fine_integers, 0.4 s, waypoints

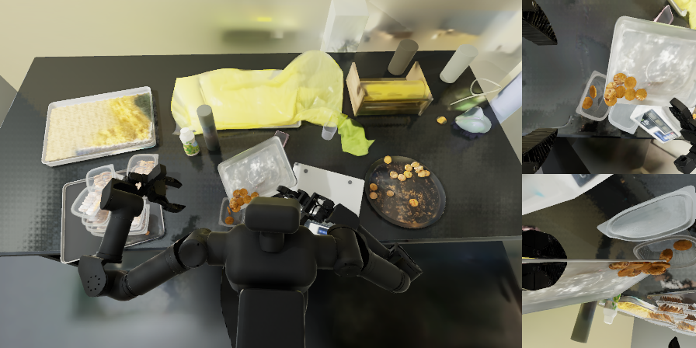R 337 -48 168, 57 68 -47, 15 48 87, 3. L 265 363 212, 10 -66 -74, -94 -32 16, 105. Camera -190 31 1327, 46 1 -89, 3 -100 1
33662,-4755,16793,5874,22953,12814,290,26467,36276,21232,20911,-14069,6598,10520

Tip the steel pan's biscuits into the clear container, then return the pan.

32988,-4535,17498,5111,22420,12762,0,26454,36275,21217,20920,-14074,6605,10520
